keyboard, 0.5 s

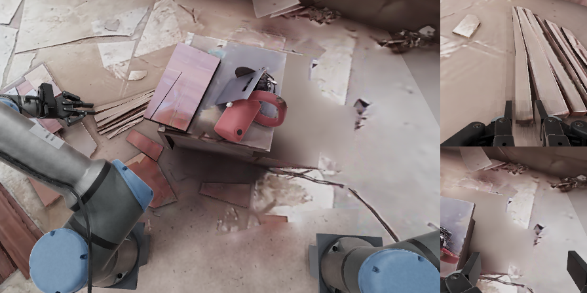R 372 320 277, 1 86 50, 100 1 -3, 87. L -515 928 432, 73 64 25, 32 0 -95, 25. Camera 959, -3 96 29, 100 4 0

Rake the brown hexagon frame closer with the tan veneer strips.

L> d5 f4 w3
